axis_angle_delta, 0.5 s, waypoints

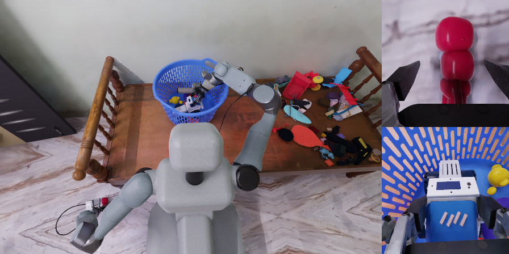R 563 -15 162, -14 63 -76, 99 17 -4, 62. L 28 665 -363, 37 7 -93, 15 -99 -1, 91. Camera -196 26 1117, 51 -3 -86, -6 -100 0

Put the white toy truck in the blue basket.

right position: -0.2 0.0 -0.6; rotation: 0.81 0.56 -0.14 0.8; gripper: 2.1
left position: 0.0 -0.2 -0.4; rotation: -0.65 0.05 0.75 0.5; gripper: 9.2
